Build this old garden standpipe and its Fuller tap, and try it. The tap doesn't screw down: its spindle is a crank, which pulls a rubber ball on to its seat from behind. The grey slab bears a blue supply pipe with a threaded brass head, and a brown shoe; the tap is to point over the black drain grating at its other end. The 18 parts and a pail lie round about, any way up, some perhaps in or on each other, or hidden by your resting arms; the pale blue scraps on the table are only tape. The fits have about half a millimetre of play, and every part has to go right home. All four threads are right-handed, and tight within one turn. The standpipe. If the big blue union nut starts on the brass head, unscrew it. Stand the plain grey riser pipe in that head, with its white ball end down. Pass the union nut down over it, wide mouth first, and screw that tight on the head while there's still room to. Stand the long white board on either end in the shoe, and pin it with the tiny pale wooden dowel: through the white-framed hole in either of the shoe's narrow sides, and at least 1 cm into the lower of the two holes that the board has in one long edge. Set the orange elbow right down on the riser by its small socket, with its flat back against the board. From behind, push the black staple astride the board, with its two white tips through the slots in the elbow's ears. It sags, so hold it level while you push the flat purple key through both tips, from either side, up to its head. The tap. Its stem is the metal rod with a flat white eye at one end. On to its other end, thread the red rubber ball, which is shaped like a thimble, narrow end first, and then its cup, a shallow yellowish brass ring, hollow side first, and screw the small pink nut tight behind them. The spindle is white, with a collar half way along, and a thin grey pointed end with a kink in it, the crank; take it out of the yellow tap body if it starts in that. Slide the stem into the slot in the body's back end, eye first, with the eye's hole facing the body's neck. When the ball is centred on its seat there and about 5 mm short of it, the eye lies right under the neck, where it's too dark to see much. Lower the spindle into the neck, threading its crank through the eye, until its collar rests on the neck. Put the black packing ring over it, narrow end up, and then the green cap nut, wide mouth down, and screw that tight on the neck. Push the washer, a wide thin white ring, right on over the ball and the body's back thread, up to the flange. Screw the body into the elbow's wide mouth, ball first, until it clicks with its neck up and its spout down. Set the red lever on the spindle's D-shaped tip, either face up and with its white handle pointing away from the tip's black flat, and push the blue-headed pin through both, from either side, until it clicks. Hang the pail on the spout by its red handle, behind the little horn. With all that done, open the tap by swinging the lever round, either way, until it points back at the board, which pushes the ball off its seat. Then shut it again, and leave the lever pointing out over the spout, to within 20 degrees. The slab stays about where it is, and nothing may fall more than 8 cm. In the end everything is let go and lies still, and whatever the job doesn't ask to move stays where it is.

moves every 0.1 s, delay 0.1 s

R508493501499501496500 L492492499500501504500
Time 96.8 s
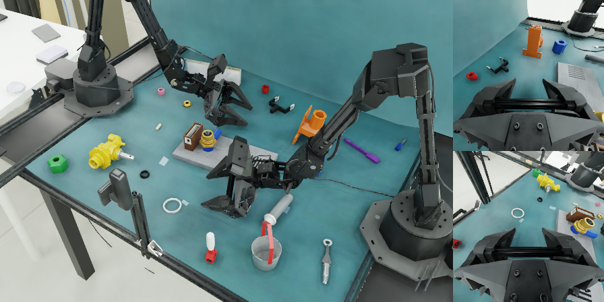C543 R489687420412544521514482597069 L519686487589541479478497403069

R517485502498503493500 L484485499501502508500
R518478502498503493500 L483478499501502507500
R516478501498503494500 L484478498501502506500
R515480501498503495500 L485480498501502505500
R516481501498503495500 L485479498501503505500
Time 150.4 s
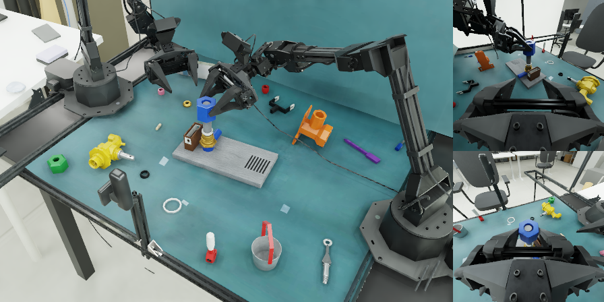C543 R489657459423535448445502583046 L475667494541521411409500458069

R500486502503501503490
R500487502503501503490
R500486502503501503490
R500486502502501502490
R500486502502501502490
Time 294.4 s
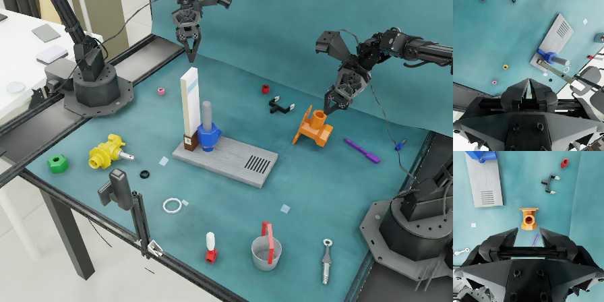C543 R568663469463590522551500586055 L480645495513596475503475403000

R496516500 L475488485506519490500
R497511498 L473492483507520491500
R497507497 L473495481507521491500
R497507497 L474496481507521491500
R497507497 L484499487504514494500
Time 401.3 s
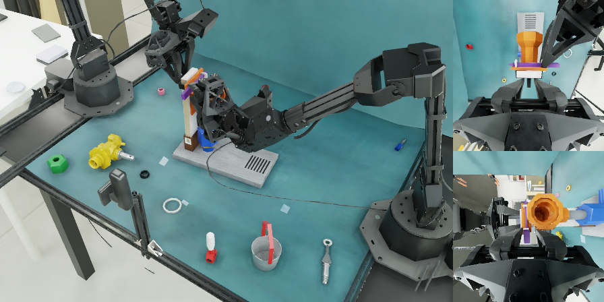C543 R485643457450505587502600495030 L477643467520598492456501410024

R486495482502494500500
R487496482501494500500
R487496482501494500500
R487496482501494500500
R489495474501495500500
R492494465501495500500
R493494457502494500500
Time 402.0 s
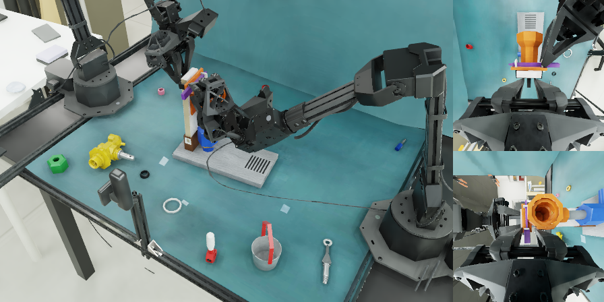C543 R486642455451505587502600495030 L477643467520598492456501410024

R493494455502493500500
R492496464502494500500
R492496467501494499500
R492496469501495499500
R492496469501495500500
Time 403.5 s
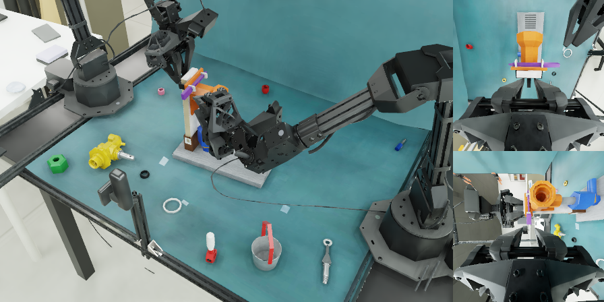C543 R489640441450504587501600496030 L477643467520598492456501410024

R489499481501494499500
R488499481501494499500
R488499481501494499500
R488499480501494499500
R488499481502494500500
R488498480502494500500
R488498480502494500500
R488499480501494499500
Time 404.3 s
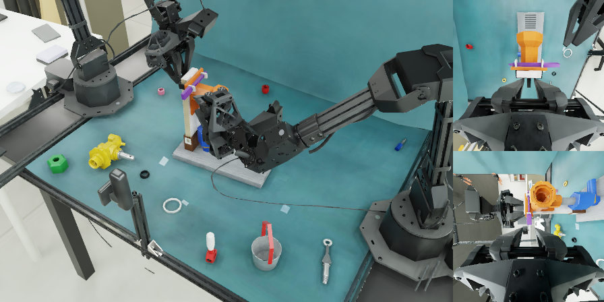C543 R489640441451504587501600496030 L477643467520598492456501410024

R488499480501494499500
R488499480501494499500
R500500500500500500500
hold
R498499497
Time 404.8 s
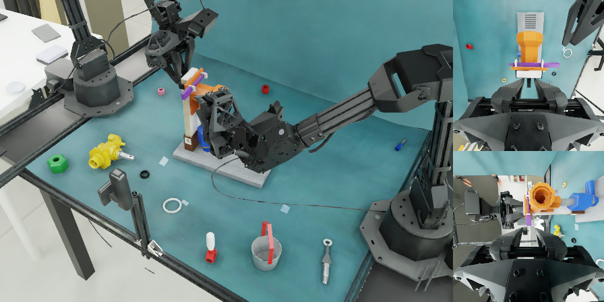C543 R491641444454505588501600495030 L477643467520598492456501410024

R493499489501496500500
R490498484501495500500
R490498484501495500500
R489498484501495500500
R495498474501495500500
R501498464501495500500
R504497454501494500500
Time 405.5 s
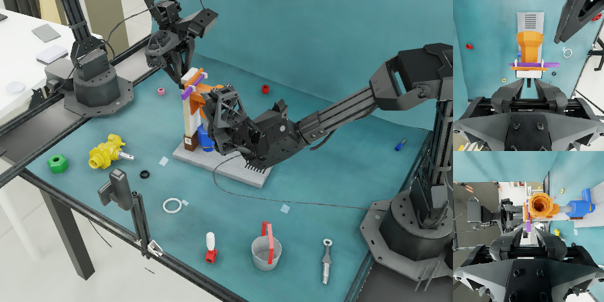C543 R494641444456506590501600494030 L477643467520598492456501410024

R504498452501494500500
R501499460501494499500
R500500465502494499500
R500499468502494499500
R499500468502494499500
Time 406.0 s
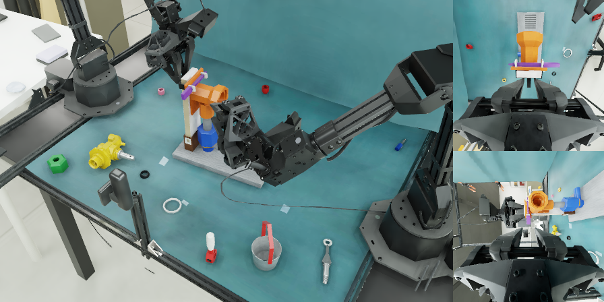C543 R499640434456505589500600494030 L477643467520598492456501410024

R497500470501494499500
R496501472501494499500
R494500477501494499500
R493500477502494499500
R494500477502495499500
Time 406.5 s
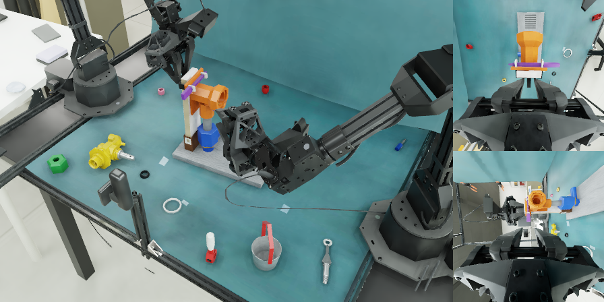C543 R501640429455505589500600494030 L477643467520598492456501410024

R495500475502494498500
R495501474501494498500
R494501477501494499500
R492501480501494499500
R491500482501494499500
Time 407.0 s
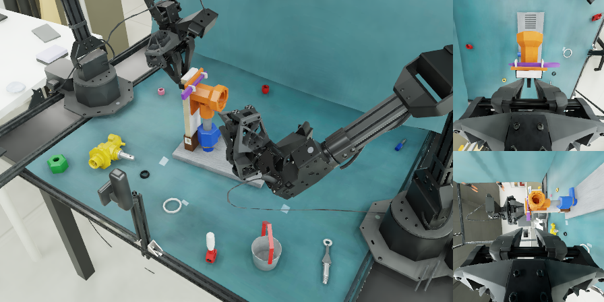C543 R503640426456505590500600494030 L477643467520598492456501410024

R491500482502494499500
R490501482502494499500
R490501482502494499500
R490501482501493499500
R490501482501493499500
R490501482501493499500
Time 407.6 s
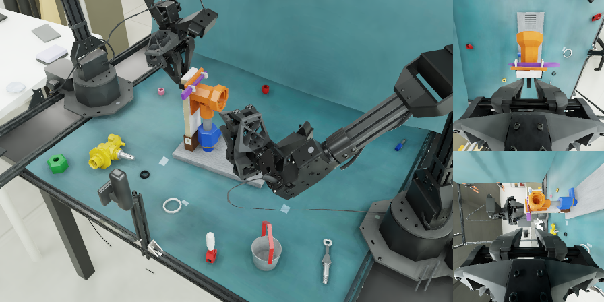C543 R503640426456505590500600494030 L477643467520598492456501410024

R489501482502494499500
R490501482502494499500
R489501482502494499500
R489502482501493499500
R489502482501493499500
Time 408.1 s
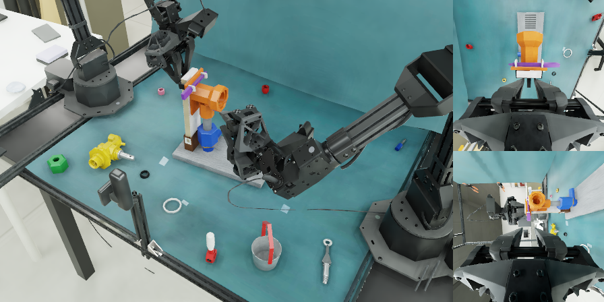C543 R503640426456505590500600494030 L477643467520598492456501410024

R489502482501493499500
R490501482502494499500
R489501482502494499500
R491502485501495499500
R493502489501496499500
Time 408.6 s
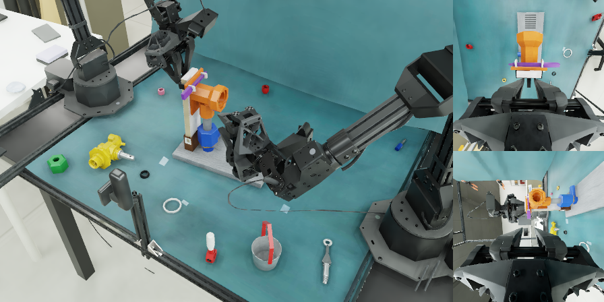C543 R502639425454505589500600495030 L477643467520598492456501410024

R493502489501496499500
R492502489501496499500
R492502489501496499500
R492502489501496499500
R492502489501496499500
R492502489501496499500
R494502491501497499500
R496501494
R497500497
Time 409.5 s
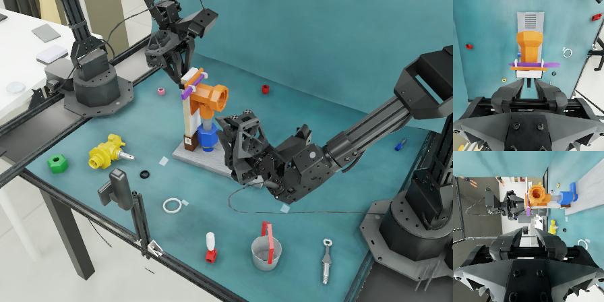C543 R501640423452504587501600495030 L477643467520598492456501410024

R498500498
R498500498
R498500498
R498499498
R498499498
R498499499
R498499499
R498499499
hold
R498499499
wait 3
R503501491 L498490501
R506501482 L496479502
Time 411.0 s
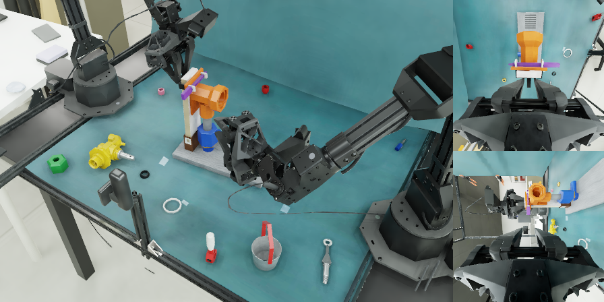C543 R500640422451504587501600496030 L477643467520598492456501410024

R507501479 L497474502
R507501481 L498475502
R508502485 L500480512502508499500
R509502485 L502484521504515500500
R508502484501497497500 L506494529504518500505
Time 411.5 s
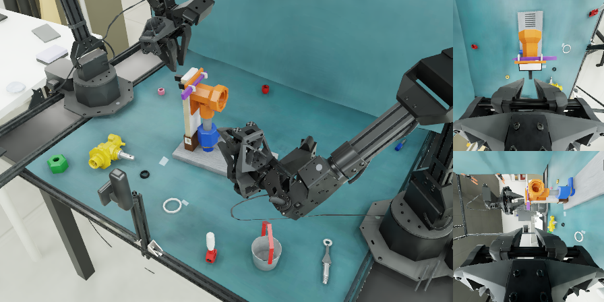C543 R502640412450504587500600496030 L475635471518598493447504415024

R508503483501492494500 L510503535504518500505
R509503485502487492500 L510509536505518501505
R509501485503483491500 L510514536506518501500
R508502485504481490500 L510515535506519501500
R508502484505480490500 L511516535505519501500
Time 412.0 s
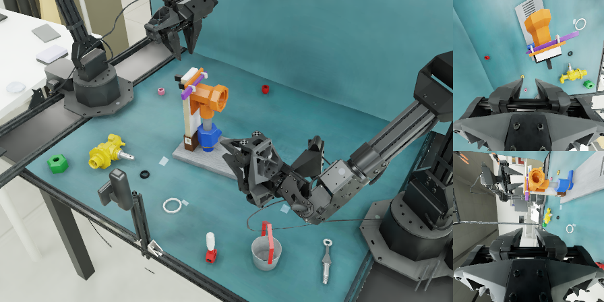C543 R504640404434508575512599501030 L479638486516599497423511437030

R508503483505480490500 L512515531505516502500
R508503482506480490500 L512515527504514502500
R508503481506480491500 L513516523504514502505
R508504481507480491500 L514518521504514502505
R508505481508480491500 L517520522505515502500
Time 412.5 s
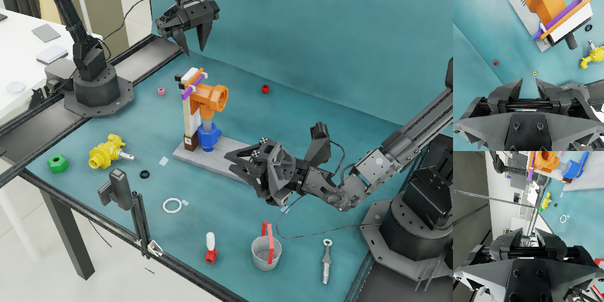C543 R506640396416513553524596515030 L485643497515599500409514461035

R509505481509480491500 L521523524506517503500
R509506481509481491500 L524525524507518503500
R509506483510482492500 L526525523506519503500
R508506484510483492500 L528524520506519502505
R508506486510484493500 L531522519505519501505
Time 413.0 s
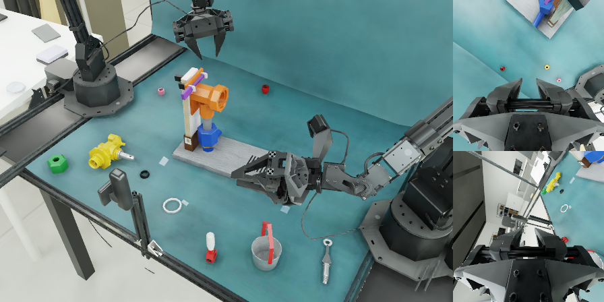C543 R508640385405518526527589536030 L494652506513599505401513492037

R508507485511484493500 L529519515505517501500
R508507485512484493500 L526517514504514501500
R508507484513484493500 L523515512504513500500
R508507484514484493500 L522513512504512500500
R509508484514484493500 L521512511503511500500
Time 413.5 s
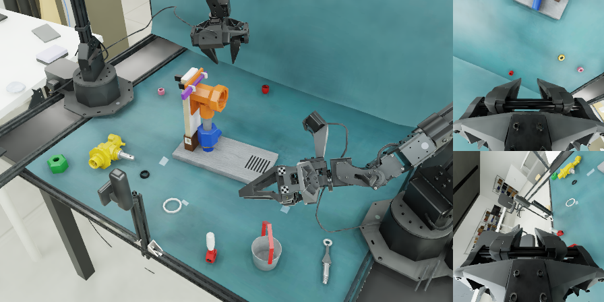C543 R510640376403524504521578559030 L504660512514599509402512519040

R509508485514485494500 L520512511503511501500
R509509486514485494500 L519512510503510501500
R509510486514485494500 L518512511503510501500
R510510487514485494500 L518512511503510500500
R510509487515485494500 L519511511503510500500
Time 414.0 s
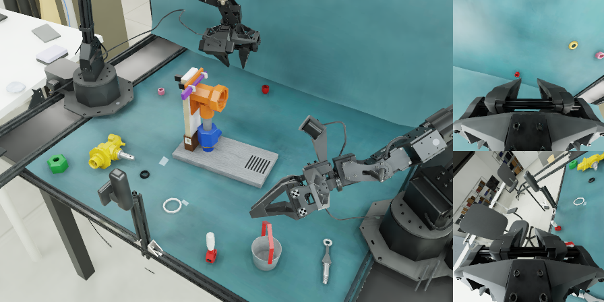C543 R514642368407533485508561579030 L512665515514598512407509537040

R510509488515486494500 L520512512503511500500
R510508489514486495500 L520512512503511500500
R510506491513487495500 L520512512503511500500
R510506492514487495500 L520512513504512500500
R510508494515488495500 L521512512504512500500
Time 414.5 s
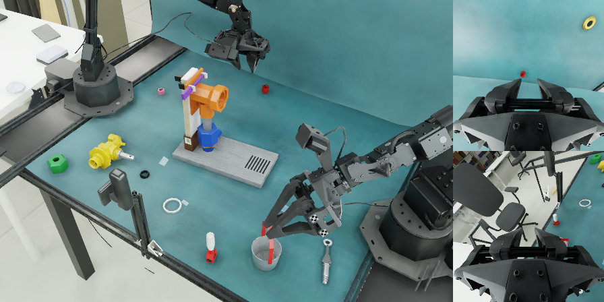C543 R519646362415544473493541591030 L519670518516598514415506553040

R511509496515488495500 L520512512503511501500
R512509499515488495500 L523515514504514501500
R511508500514489495500 L526519517505517501500
R511509502514490494500 L522520516504514500500
R511509503514490494500 L517516512503509499500
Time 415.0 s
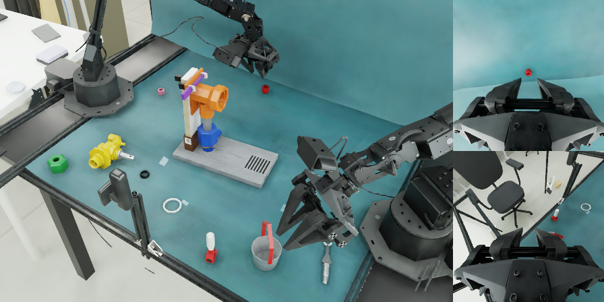C543 R526651359425558468474519595030 L528677523518597517430501572040

R511510505515489494496 L512516509502504499500
R511511506515489493500 L509516508
R510511508514490492500 L505511506
R510510508514490492500 L503504506
R510511509514490491500 L502500504
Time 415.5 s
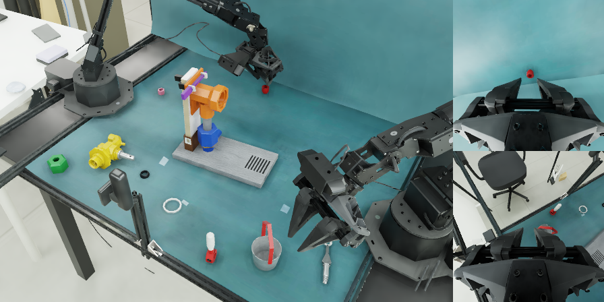C543 R532657361438573471455497589027 L532684525519597518435499576040

R510511508515490491500 L501499504
R510511508514490491500 L501499504
R509510508514490490500 L501499504
R510511506514489489500 L501499504
R510510505514489489500 L501499504
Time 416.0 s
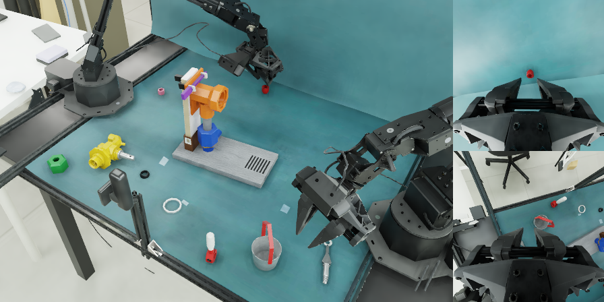C543 R538662366455587482436482575027 L532684525519596518435499576040

R510510505514489489500 L501498504
R510510505513488489500 L501500503
R510510506513489488500
R510510505513489488500
R510509504513489488500
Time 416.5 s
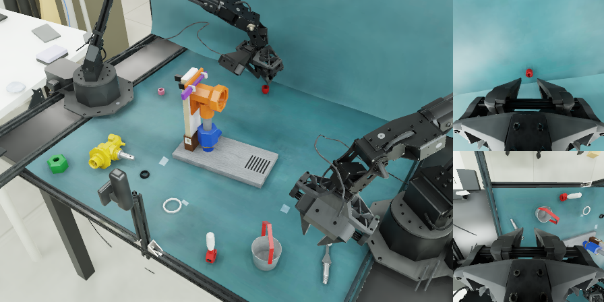C543 R543667369473596496419480555027 L532684526519596518434499576040

R510509504513489487500
R510509505513489487500
R510509505513489487500
R510509505513489487500
R511510505513489487500
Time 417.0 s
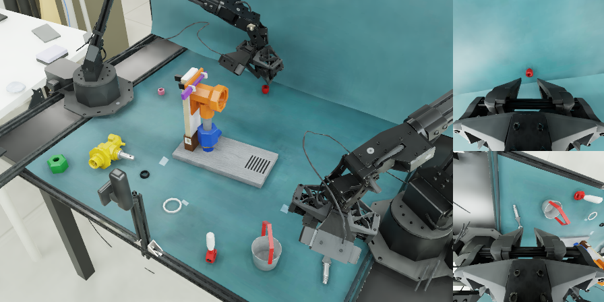C543 R547671372490599513406486532027 L532684526520596518435499576040

R512511505509493490500
R513512506505497494500
R517516509502500496500
R521520511500502497500
R520519511499502498500
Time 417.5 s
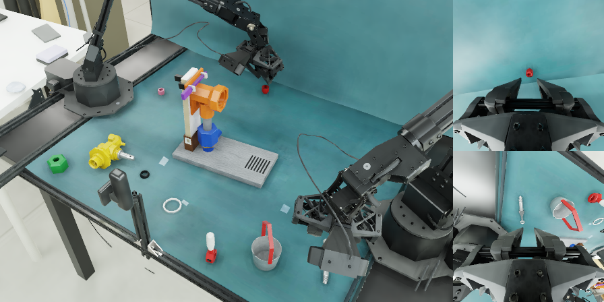C543 R552675375496598521403491523027 L532684526520596518435499576040

R516518510499503498500
R512517509500503498500
R510515507500503498500
R508514505500503498500
R507514505500504498500
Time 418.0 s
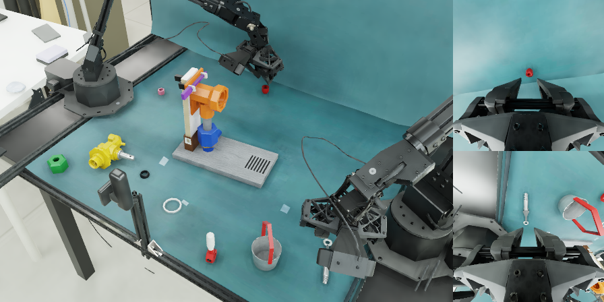C543 R555680377495598521403491522027 L532684526520596518434499576040

R507514505500503497500
R507514505500504497500
R507513505500504497500
R507511504500504498500
R507508504500504498500
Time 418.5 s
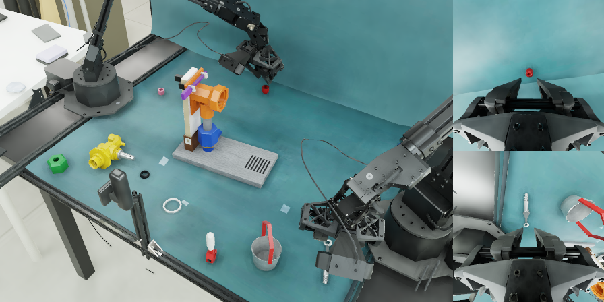C543 R555684378495598521403491522027 L532684526520596518434499576040

R507506503500504498500
R507505503500504497500
R507505502500504497500
R507505503500504497500
R506505503500504498500
R507505503500504498500
R507505503500504498500
R507505502500504497500
R507505502500504497500
R506504502500504498500
R506504503500504498500
R506504502500504498500
R506504502499504498500
R506504502499504498500
R507504503500504498500
R507504503500504498500
R507504503500503498500
R507504503499504498500
R507504503499504498500
R507504503500504498500
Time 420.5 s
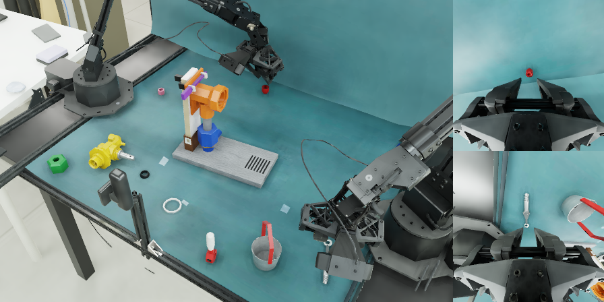C543 R555684378495598521403491522027 L532684526520596518434499576040

R507504503500503497500
R507504502500503497500
R507504503500504497500
R506504502500504498500
R506504502500503498500
R506504502500503498500
R506504502500504498500
R506504502499504498500
R506504502499504498500
R506504502500504498500
R507504502500504498500
R507504502500503498500
R507504502500503497500
R507504502500504497500
R509512504499504498500
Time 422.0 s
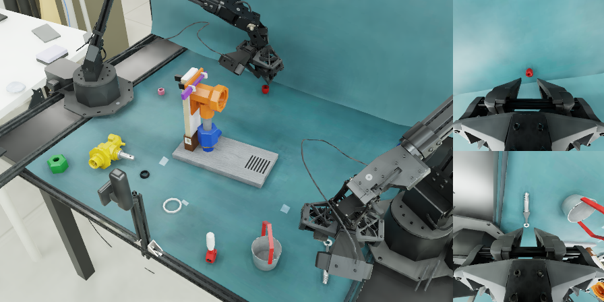C543 R555684378496598521403491522027 L532684526520596518434499576040

R511519506499504498500
R511524507500503497500
R510522508500504497500
R508517506500504498500
R508515506500504498500
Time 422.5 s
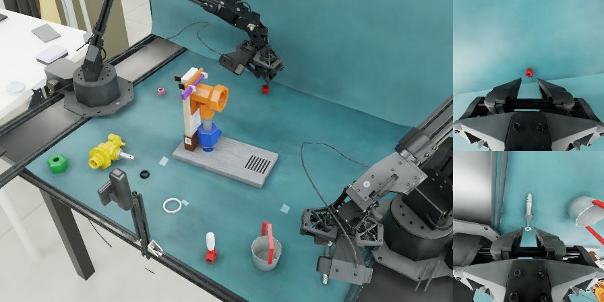C543 R556691380495598520403491521027 L532684526520596518435499576040

R507514505500504497500
R507514505500505497500
R507512505500505497500
R505510504500504498500
R503509504500504498500
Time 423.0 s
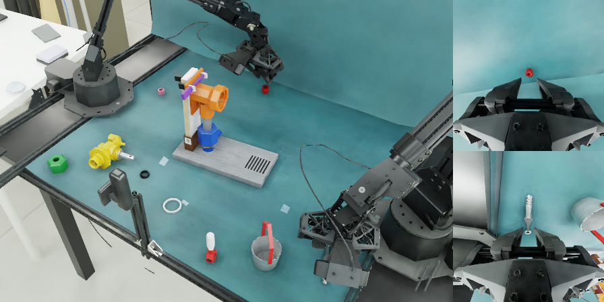C543 R556694380496598520403491521027 L532684526520596518435499576040

R503508504500504498500
R505507504500505498500
R506505503500505498500
R506504503500504498500
R506503503500504498500
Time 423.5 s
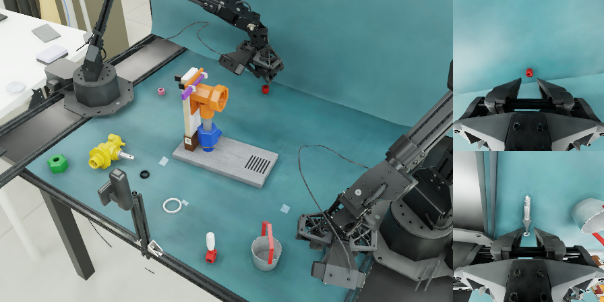C543 R555696381496598520403491522027 L532684526520596518435499576040

R506503503500504498500
R506503503500504498500
R506503503500504498500
R506503503500504498500
R506503502500504498500
R505503501
R503502501
R503502501
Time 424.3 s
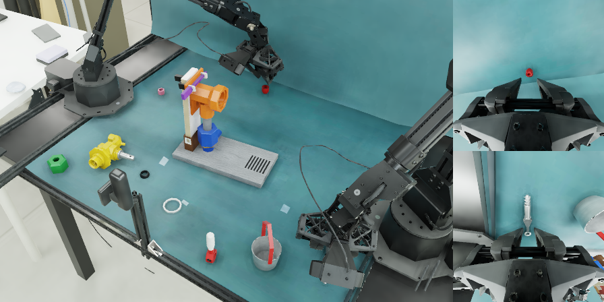C543 R556696381498598520403492525027 L532684526520596518435499576040

R503501501
R503501501
R503501501
R503501501
R503501501
R502501501
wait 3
R500500500500500500473
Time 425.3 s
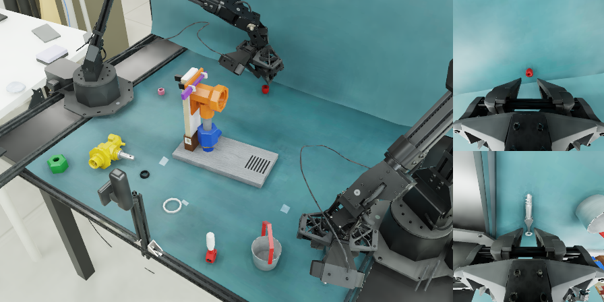C543 R556696381498598520403493525027 L532684526520596518435499576040

R500500499500500500473
R500500500500500500487
R500500500500500500495
R500500500500500500495
R500500500500500500495
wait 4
L502508502
L503516503
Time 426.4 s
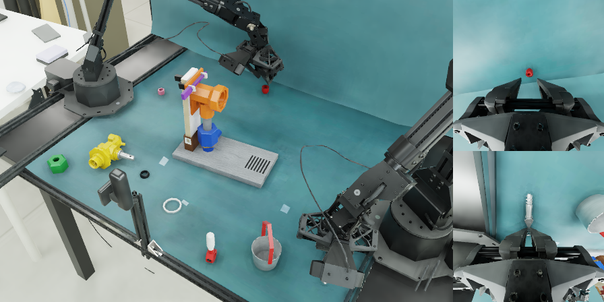C543 R556696381498598520403493525006 L532684526520596518435499576040

L503516503
L503514504
L503512504
L502512503
L501509503
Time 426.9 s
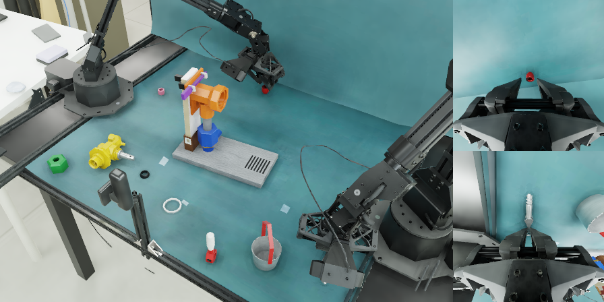C543 R556696381498598520403493525006 L533690527520596518435499576040

L501508503
L502508503
L501509503
L501507503
L501504502
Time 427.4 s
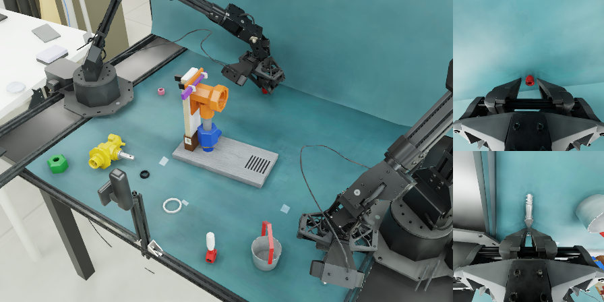C543 R556696381498598520403493525006 L534694527519597518435499576040

L501501502
hold
hold
L500499501500499500461
L500500501500499500461
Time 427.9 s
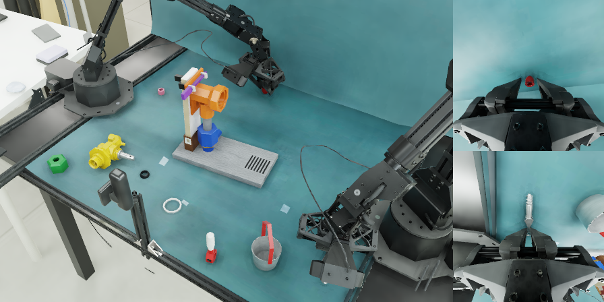C543 R556696381498598520403493525006 L534695528519596518435499576033

L500500500500500500475
L500500500500500500480
L500500500500500500480
L500500500500500500480
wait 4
R500492499 L500489500
R500485500 L499477500
R497482504498503504495 L499471500
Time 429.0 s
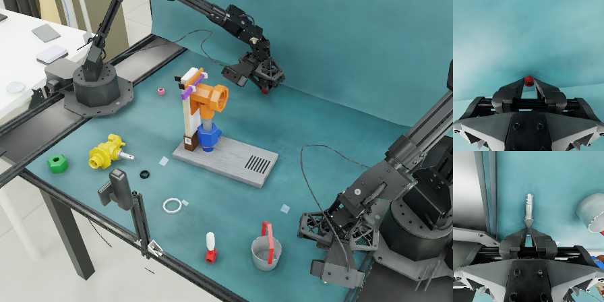C543 R558695382500598521404494526006 L533694528517597518434498575022

R492482506496506508495 L499466500
R490484511495511511495 L496460500500501497490
R493488515495514512495 L492457500
R493492517495516512495 L489459499498494496490
R493495518495517512495 L488465499496488496490
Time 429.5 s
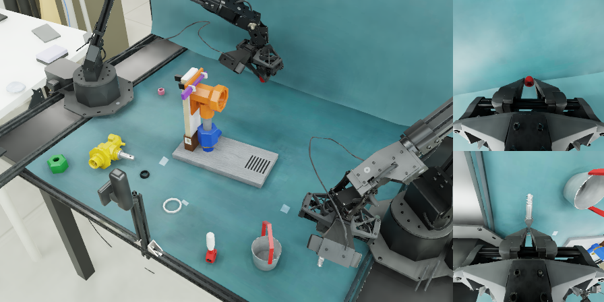C543 R555689386490598516410484540006 L531683528518597518434499575022

R492496520495517511495 L488470499495483495490
R492497522496518511495 L489474500494480495490
R492497522496519510495 L490475500494480494490
R492497521497517509495 L490476500494480494490
R492497521497517509495 L490476499494479495490
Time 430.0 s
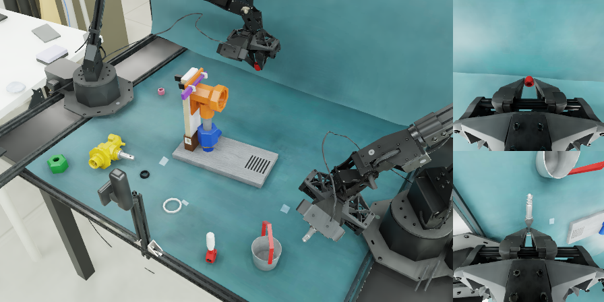C543 R552688396478596515429473566006 L527672528520597516414510550022

R492497522497517509495 L490476499494479495490
R491497523497518509495 L490477499494480495490
R490496525497518510495 L489477499494480495490
R491497524498517509495 L489478499493479494490
R491497523498516508495 L490477498493479494490
